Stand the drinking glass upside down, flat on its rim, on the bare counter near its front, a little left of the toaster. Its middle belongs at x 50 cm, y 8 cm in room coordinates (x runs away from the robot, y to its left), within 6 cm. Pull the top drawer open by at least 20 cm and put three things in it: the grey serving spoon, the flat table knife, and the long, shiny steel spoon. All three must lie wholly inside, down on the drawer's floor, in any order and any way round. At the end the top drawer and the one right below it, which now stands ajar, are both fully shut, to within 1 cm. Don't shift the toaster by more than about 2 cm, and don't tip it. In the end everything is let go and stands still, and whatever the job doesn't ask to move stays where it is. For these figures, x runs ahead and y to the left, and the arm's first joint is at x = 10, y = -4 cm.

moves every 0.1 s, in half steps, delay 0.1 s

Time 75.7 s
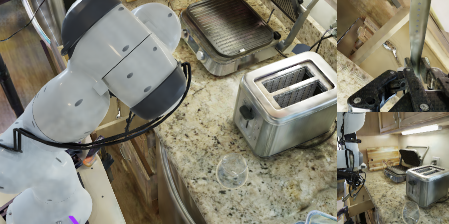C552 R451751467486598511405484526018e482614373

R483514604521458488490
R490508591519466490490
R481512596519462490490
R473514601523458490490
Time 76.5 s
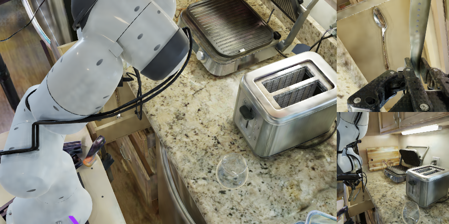C552 R444758481493598517401495490018e483618395

R456548608516484495490e533580597
R456560610515494493490
R460572608513500493490
R463582606511510491490
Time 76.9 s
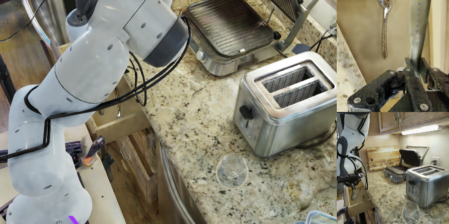C552 R440764491499598522402504479018e483623407

R467586605509516489490
R471588601509522489490
R476594595503526492490
R480600586497528494490
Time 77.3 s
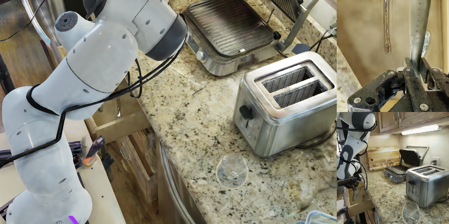C552 R437773501510597524402514486018e483632420

R485594574496526498490
R491594555488526505490
R495590539483526512490
R500582524479526516490
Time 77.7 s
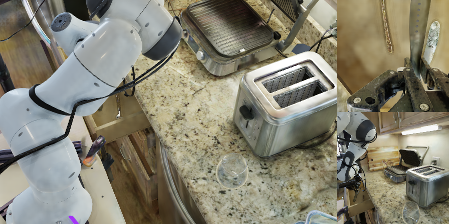C552 R438783509517597520402518497018e482642429

R496568518481518514490
R493560515483514514490
R491554511483512514490
R489552509483510512490
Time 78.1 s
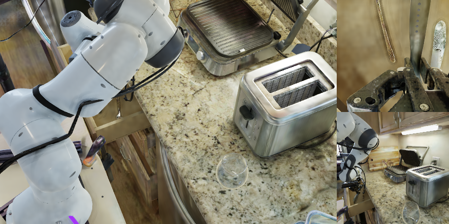C552 R440789510514598511401513506018e484650431

R489550507485510511490
R489550507485508511490
R486550505485508511490
R488548505485508511490
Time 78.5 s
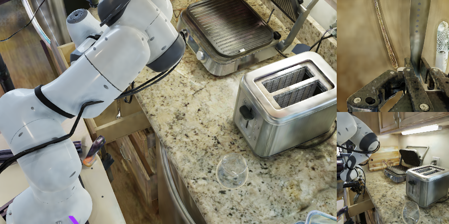C552 R442792510511599505401511511018e485653432

R484544505489506511490
R482538506491502509490
R480534504493502509490
R480532504493500507490
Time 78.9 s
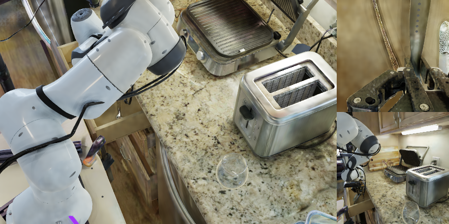C552 R442794510510600502401509513018e485656433

R482530504495500507490
R482528504495500507490
R482526504494500505490
R486522505
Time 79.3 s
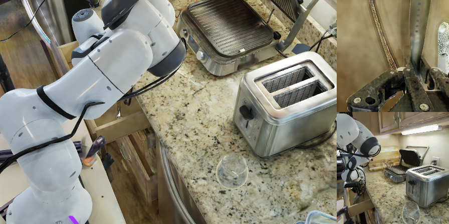C552 R441796510508600500401508513018e486657433

R492512505
R496504504
hold
hold
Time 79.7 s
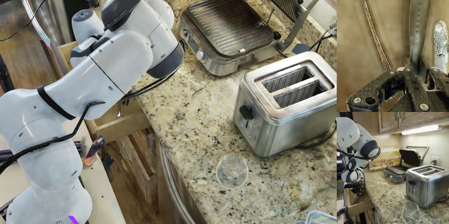C552 R440798511507600499401507513018e485660435

R502500496
R502500496
R500500496500500500514
R498498496500500500511
R485482493514498505511
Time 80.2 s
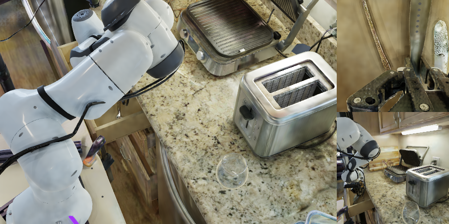C552 R440798511507600499401507513022e485660434

R473466490531496509500
R461442488545492514500
R461420473553492513500
R461382463545488512500
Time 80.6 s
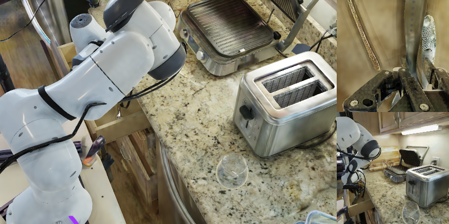C552 R434797514501599512401499511029e487659432

R456352460537486509500
R447330467528482503500
R463364473520486496500
R459370472518486494500
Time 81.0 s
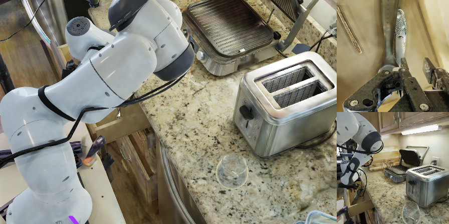C552 R426781512490595529401489503029e490651425

R447406473516486495500
R430426476514486497500
R420444479512486499500
R440462483512490497500e484474499
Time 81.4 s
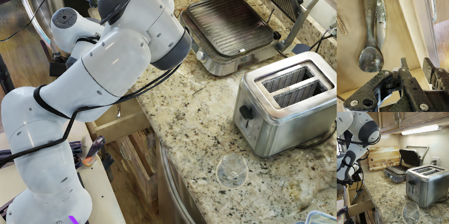C552 R416769511487593534401488495029e487642423

R439476491512492497500e483488510
R433486496512492497500
R418494499512490499500
R428496501510492499500
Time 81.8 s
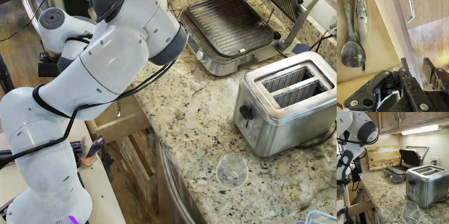C552 R406766510485592536401488488029e484641426

R424510507512492499500
R423522517514492501500
R418532524516492501500
R434528522512494503500
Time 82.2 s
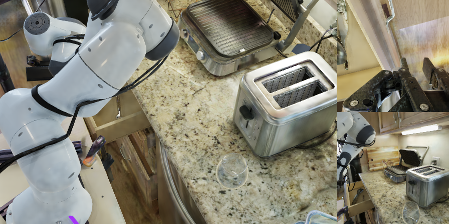C552 R395768510484591538402490482029e481644431

R450548529514496499500
R469562535518496496500
R479566538518496494500
R506550542517500492500
